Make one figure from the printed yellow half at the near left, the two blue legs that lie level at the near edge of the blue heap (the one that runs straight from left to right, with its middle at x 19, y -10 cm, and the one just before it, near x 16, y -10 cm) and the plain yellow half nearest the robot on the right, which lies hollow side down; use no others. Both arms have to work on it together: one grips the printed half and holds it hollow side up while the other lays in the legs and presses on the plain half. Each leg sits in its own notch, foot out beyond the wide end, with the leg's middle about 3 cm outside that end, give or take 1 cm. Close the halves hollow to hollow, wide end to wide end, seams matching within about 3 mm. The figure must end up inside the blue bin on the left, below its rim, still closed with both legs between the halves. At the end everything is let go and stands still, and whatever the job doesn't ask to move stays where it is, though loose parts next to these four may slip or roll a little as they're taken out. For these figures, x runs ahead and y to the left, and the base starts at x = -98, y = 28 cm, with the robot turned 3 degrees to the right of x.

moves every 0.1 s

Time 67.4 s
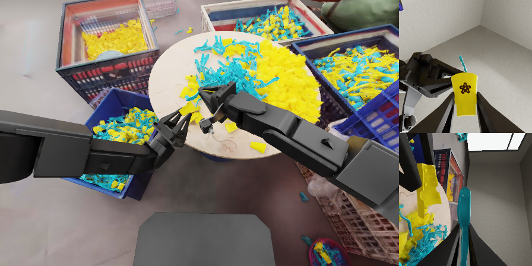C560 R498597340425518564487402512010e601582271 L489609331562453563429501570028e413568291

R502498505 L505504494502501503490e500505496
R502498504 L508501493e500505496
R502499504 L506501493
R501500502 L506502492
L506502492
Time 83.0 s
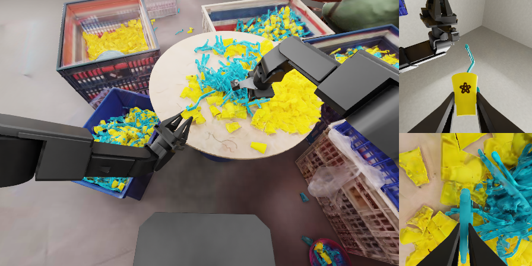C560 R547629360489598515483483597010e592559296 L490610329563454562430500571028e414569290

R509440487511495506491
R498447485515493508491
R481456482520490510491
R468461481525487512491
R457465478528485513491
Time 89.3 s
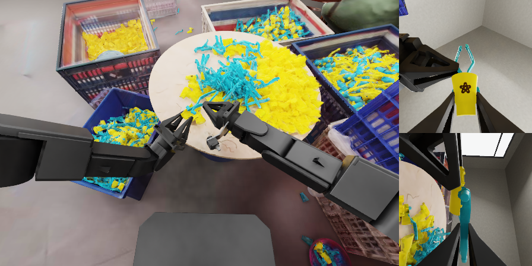C560 R501607336421506562493400500010e601587264 L490610329563454562430500571028e414569290

R500511500
R500508500
R500506499
R501502499
R501499499
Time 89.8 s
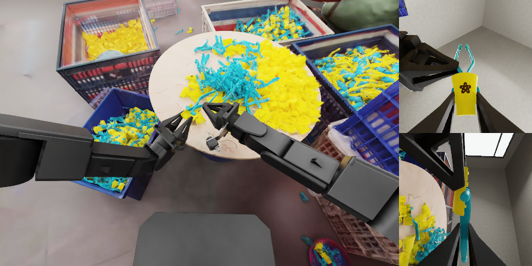C560 R501609336421505562493400500010e601587264 L490611329564455562430499571028e414569290

hold
R501498499
hold
hold
hold
hold
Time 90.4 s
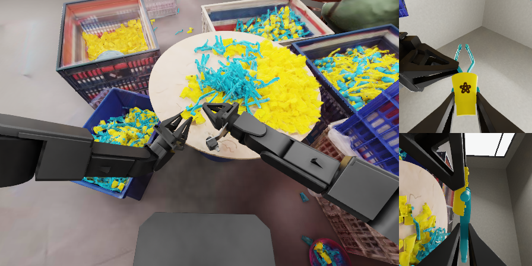C560 R501609336422506562493400501010e601587264 L490611329564455562430499571028e414569290

hold
R499498499
R499498499
R499498499
R499498499
R498498499
R498498499
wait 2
R499500499500499500523
R499500499500499500523
R500500500500500500519
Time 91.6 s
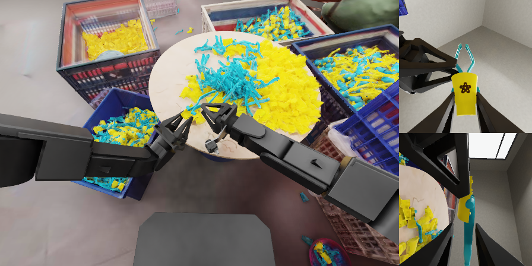C560 R500609334420507560492400502030e601587264 L490610329563454562430500571028e414569290

R504497505
R503497504
R502498503
R502499503
R508498497
R515498491
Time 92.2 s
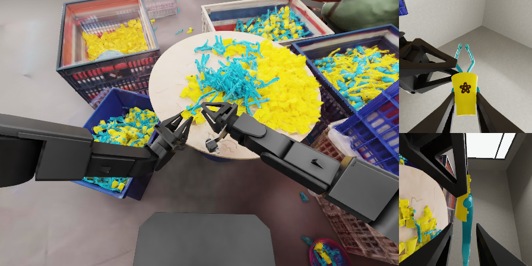C560 R501608334420506560493400501031e602587263 L490610329563454562430500571028e414569290

R525496483500501501500
R532500477498503501500
R529507479491510506539
R524509485487516512539
R518512487485520516526
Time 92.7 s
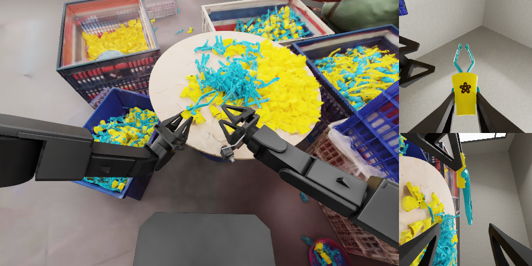C560 R516609328432506573506401513066e609587251 L490610329563454562430500571028e414569290

R516514488483522517506
R512513489483522518500
R512510490484521518500
R514511490485522518500
R515511490484523518500e478519465
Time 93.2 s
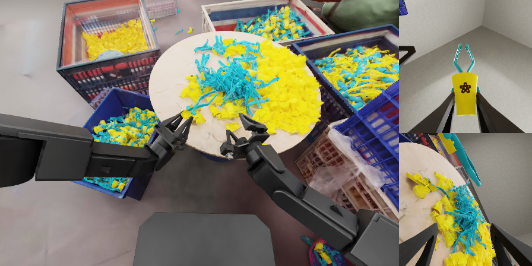C560 R525616325465514593545416530069e603595236 L490610329563454562430500571028e414569290

R513513490483522518500
R513511490484522518500
R515510492485523518500
R515511491485523518500
R514512490484523518500
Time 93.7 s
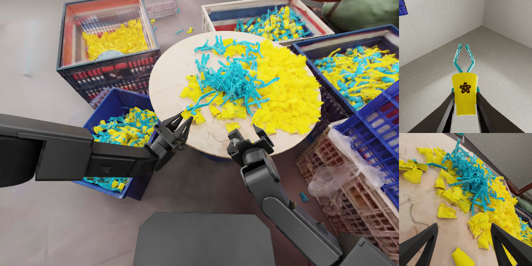C560 R534623321497536593580444524069e591603224 L490610329563454562430500571028e414569290

R515512491484523518500
R515510492484523518500
R515511492484523518500
R516511492485523518500
R516512491484523518500
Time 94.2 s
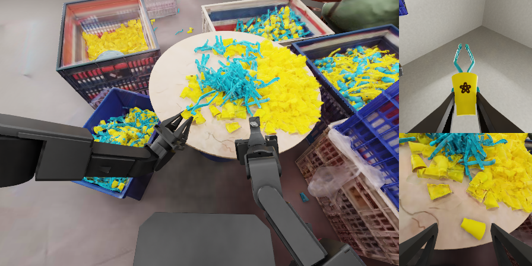C560 R543629317517564575597477498069e578607219 L490610329563454562430500571028e414569290

R516512491484523517500
R515511493485523516500
R512513500488519514500
R510515508491515511500
R509521513493511507500
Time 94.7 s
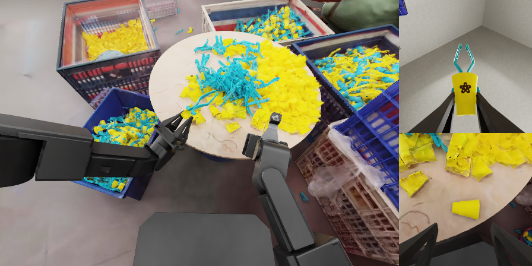C560 R550636315519583552595499468069e567610220 L490610329563454562430500571028e414569290

R506527513494508505500
R502521507495504502500
R500510503497502500500
R499503502
R498503502
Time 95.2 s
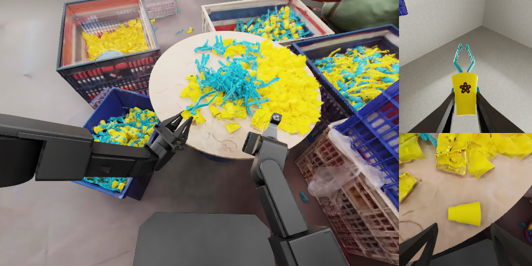C560 R551641317518586548593501463069e565610223 L490610329563454562430500571028e414569290

R499503502
R499503502
R499501501
hold
hold
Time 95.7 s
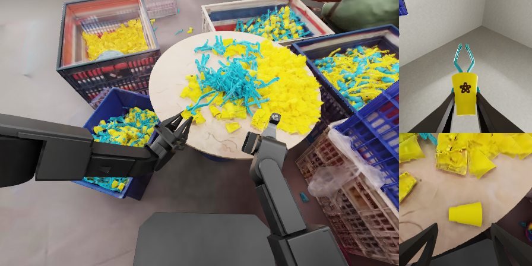C560 R551642318519586547593500463069e565610224 L490610329563454562430500571028e414569290

hold
R502505503
R503508505
R502510505
R501507502
R501506501
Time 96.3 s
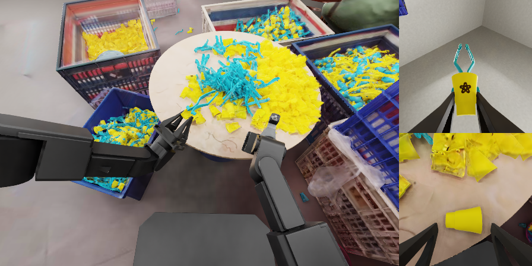C560 R552645319519586547593500463069e565610225 L490610329563454562430500571028e414569290

R500506502e507499504
R501507503e508499506
R502506505
R504506502
R504504500
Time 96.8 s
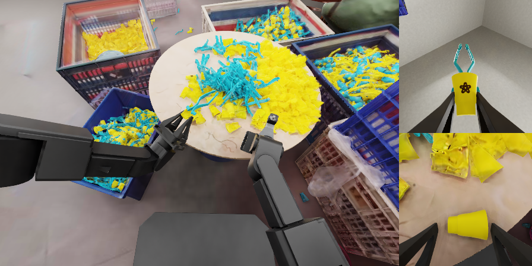C560 R551647321518586547592501462069e565610227 L490610329563454562430500571028e414569290

R504502499
R503501499
R503501499
R503501500
R503501500
hold
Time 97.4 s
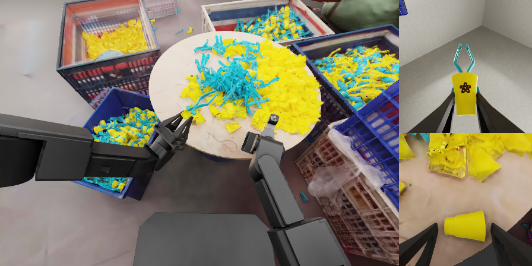C560 R552648321519586547592501462069e566610227 L490610329563454562430500571028e414569290

hold
hold
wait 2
R500500500500500500460
R500500500500500500460
R499500500500500500460
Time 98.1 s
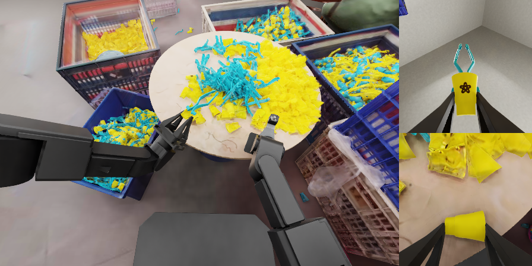C560 R552648321519586547593501462050e566610227 L490610329563454562430500571028e414569290

R500500500500500500460
R500500500500500500460
R500500500500500500460
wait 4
R499485500
R499470500
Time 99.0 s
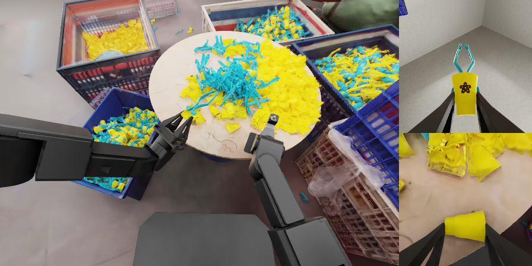C560 R552646320519588544593499462050e567610228 L490610329563454562430500571028e414569290

R489454506504494500490
R480444513508489501490
R468438517511483501490
R462436518512480500490
R459435517512478500490
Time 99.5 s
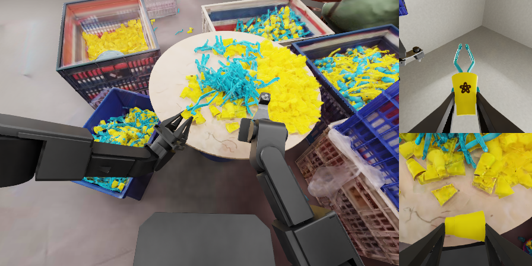C560 R539624325506584555599501488050e570608235 L490610329563454562430500571028e414569290

R459435517512478501490
R458437515510478501490
R456440513509478501490e493492537
R451447509506476500490e489490541
R447454503501476500490
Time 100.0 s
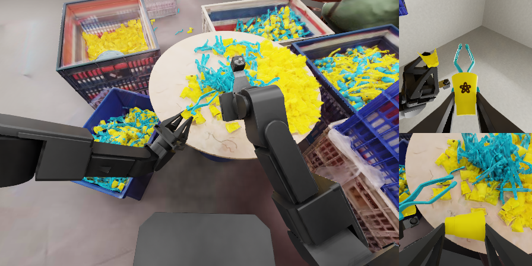C560 R518600331483579559596499529050e571603254 L490610329563454562430500571028e414569290

R437462499497473499490
R433468497494472498490
R460484503499476489490
R472497504499484492490
R480520492494492498490e495491511
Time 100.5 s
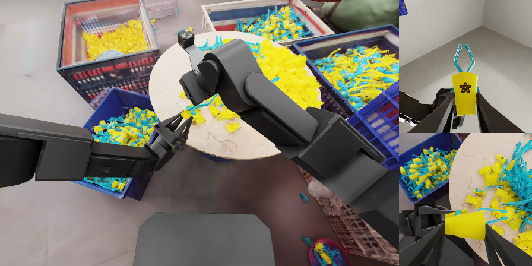C560 R493590331466584542578500563050e576583286 L490610329563454562430500571028e414569290

R487523493497497500490e501492507
R498511499
R503504502
hold
R500498500
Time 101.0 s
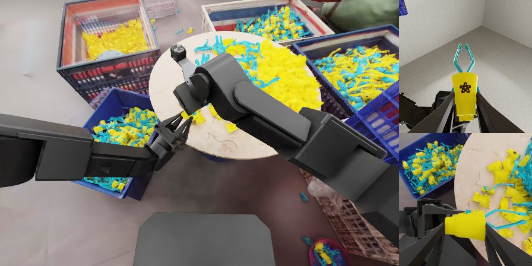C560 R491595329466585540576500565050e576581287 L490610329563454562430500571028e414569290

R499497500
R499497500
R499498500
R499498500
R499498500
R499498500
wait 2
R500501500500498500490
R502504501500496500490
R502510502e510490506
R506515504e511489506
R507517503500500496490
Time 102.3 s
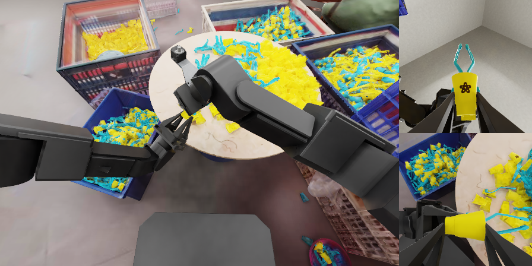C560 R490597330463584540574501567050e579578289 L490610329563454562430500571028e414569290

R503517500
R503516499
R503513498e505494503
R503514497e506493504
R505513500
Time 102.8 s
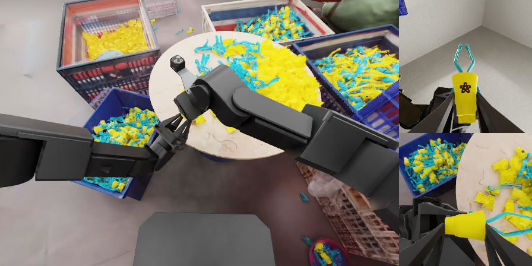C560 R490602329464585538573501568050e580577290 L490610329563454562430500571028e414569290

R504510503
R505511502
R505510501e504496502
R505509500e504496502
R505506501
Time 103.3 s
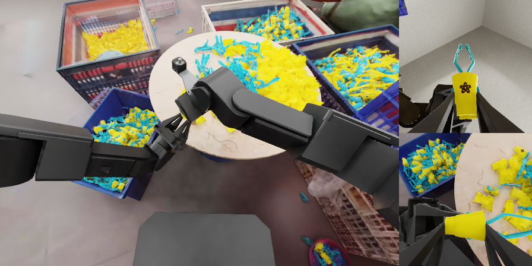C560 R490603330464585539574501568050e581576290 L490610329563454562430500571028e414569290

R503504501
R503504501
R503503501
R502503500
R501502500
hold
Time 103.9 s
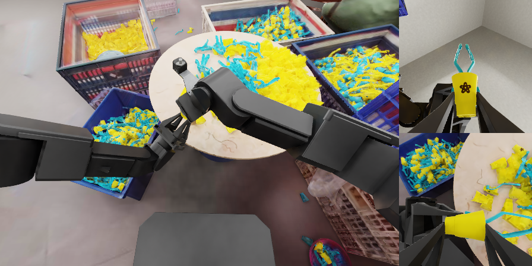C560 R491604330464585539574500567050e581576290 L490610329563454562430499571028e414569290

hold
hold
hold
R500500500500500500517
R500500500500500500517
R500500500500500500516
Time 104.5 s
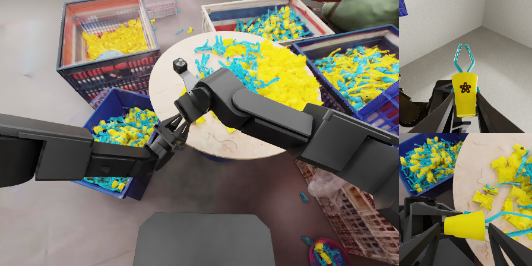C560 R491605330465585539574500567064e581576290 L490610329563454562430499571028e414569290

hold
hold
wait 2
R498483502
R496468503
R493468505
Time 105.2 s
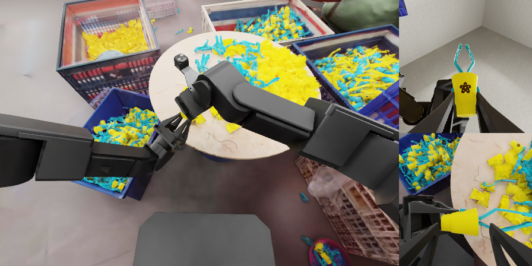C560 R493601332468587538575499566065e581573292 L490610329563454562430499571028e414569290

R492478501503499503500
R493494495500499502460e500489508
R493498494500498502460e500488509
R495501497502497500460
R497505498502498501469
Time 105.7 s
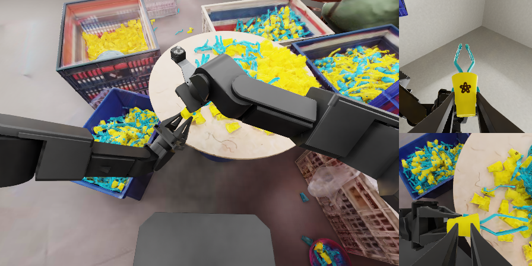C560 R490598332465585539575500567008e580569296 L490610329563454562430499571028e414569290

R499509497501499500485
R500512497e502499500
R500512496e501498501
R502511498
R502507501
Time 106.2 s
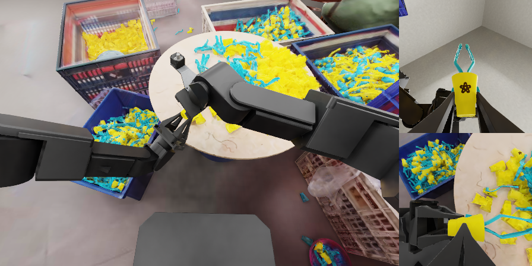C560 R490602331464585539574500567000e581569296 L490610329563454562430499571028e414569290

R501508501
R501510499
R501511499
R501512498
R501511497
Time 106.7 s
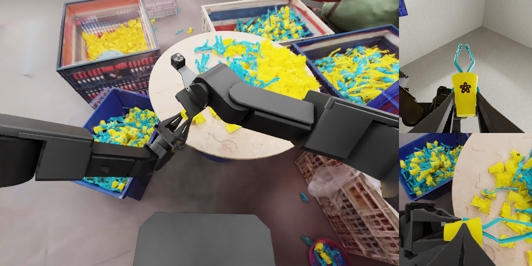C560 R490603332464584541574499567000e581569295 L490610329563454562430499571028e414569290

R501509496
R501509496
R501509496
R501509496
R501508496
R501506497
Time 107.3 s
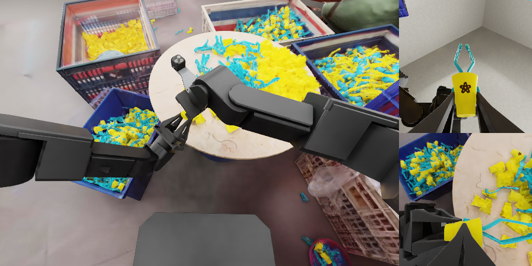C560 R489604332464584540574500567000e581570295 L490611329564455562430499571027e414569290

R501505497
R501503499
R501503499
R501502499
R501502499
hold
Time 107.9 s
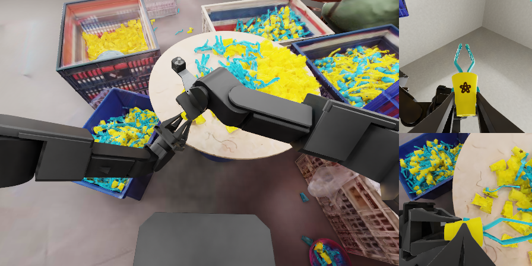C560 R490605332464585540574500567000e581570295 L490611329564455563430500571027e414569289

hold
R501481499
R502463499500500501500
R515458502505504504540 L499498502
R527460505511507507540 L499500502e495503494
R543473503513510507540 L489502499489500493490e484504486
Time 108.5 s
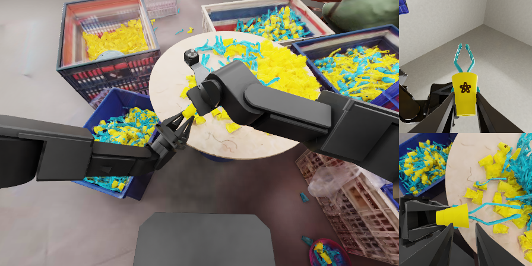C560 R500598331469584545581498559035e588569292 L491608330562453562431503572027e413569289

R549485498512512508532e546503473 L477504498477499484490
R551494491511512509518 L470512488472500483490
R551492493512512509508 L471510488472500483490
R551489495512513509500 L475505490473500482490
R552489497512513508500 L475504490474501482490e471496475
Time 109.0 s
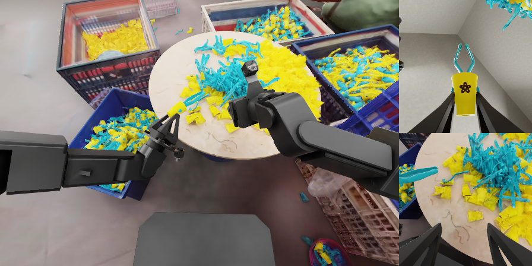C560 R528601329475571566593499536059e608572275 L479610329549469582440557557027e402568281

R529487499508507506500 L474506489474501482490e471495474
R507485500504502503500e506502490 L471508489473499482490
R491480504505499504500 L474507488476499482490
R489479505506498505500 L474506488478498481490
R490484502504498504500 L473512485479495480490
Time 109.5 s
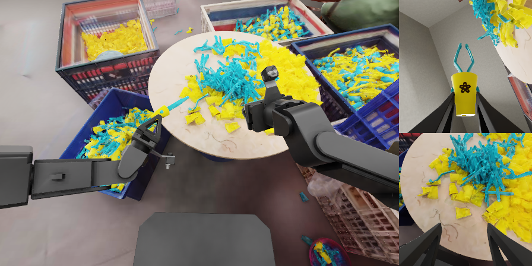C560 R536602328478569569595498531059e614573267 L466613327538493592467592520027e391565273

R492483503503499503500 L472513484482492480490
R493485503503499503500 L473517483484489478490
R495489503503499502500 L472519483486487477490
R498492504 L470522483487485478490
R499496503 L469522483488483479490
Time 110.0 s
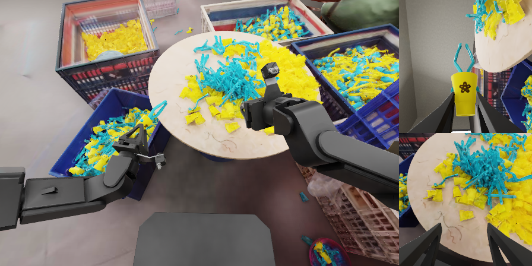C560 R534599328476567570595500532059e613573268 L453619322514507599509599491027e389569264

R499497502 L468522484488482479490e497514475
L471522484488483478490e497512476
L473521483488483477490
L475518484489484477490
L477515484490484476490
